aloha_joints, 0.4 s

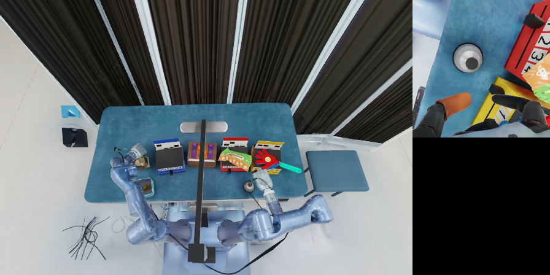R joints 13 -66 -8 -116 -85 82 -46, 285 -292 143, 24 10 -97, 89 36 26, 25, tips 3 101 110, -8 124 134, -13 79 74, -29 84 66, -47 88 59. L joints -65 -85 54 -47 71 41 -19, 464 448 41, -27 41 -87, 78 -43 -45, 95, tips 2 77 134, 11 164 133, 23 76 91, 36 81 75, 55 88 71. Camera -86 -26 1383, 46 1 -89, -1 -100 -2
[-1.135, -1.487, 0.936, -0.817, 1.243, 0.723, -0.337, 0.91, 0.002, 0.077, 0.134, 0.011, 0.164, 0.133, 0.023, 0.076, 0.091, 0.036, 0.081, 0.075, 0.055, 0.088, 0.071, 0.232, -1.156, -0.143, -2.021, -1.480, 1.432, -0.798, 0.25, 0.003, 0.101, 0.110, -0.008, 0.124, 0.134, -0.013, 0.079, 0.074, -0.029, 0.084, 0.066, -0.047, 0.088, 0.059]

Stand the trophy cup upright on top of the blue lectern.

[-1.004, -1.457, 0.866, -0.822, 1.112, 0.745, -0.333, 0.97, 0.002, 0.077, 0.134, 0.011, 0.164, 0.133, 0.023, 0.076, 0.091, 0.036, 0.081, 0.075, 0.055, 0.088, 0.071, 0.232, -1.156, -0.143, -2.021, -1.480, 1.432, -0.798, 0.29, 0.003, 0.102, 0.109, -0.008, 0.123, 0.134, -0.013, 0.079, 0.074, -0.029, 0.084, 0.066, -0.047, 0.088, 0.059]
